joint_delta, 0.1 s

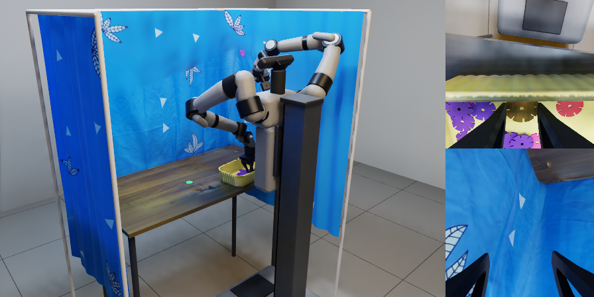R joints -148 58 -119 -106 -17 -34 -59, 362 -245 438, 49 -39 -78, 35 91 -24, 59. L joints -62 13 -99 -105 -28 11 -64, 224 -95 43, -10 -2 -99, -15 99 0, 30. Camera -1081 1152 824, 73 -59 -34, -63 -78 0

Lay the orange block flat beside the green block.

R500500500500500500500501 L485509506481511508488494
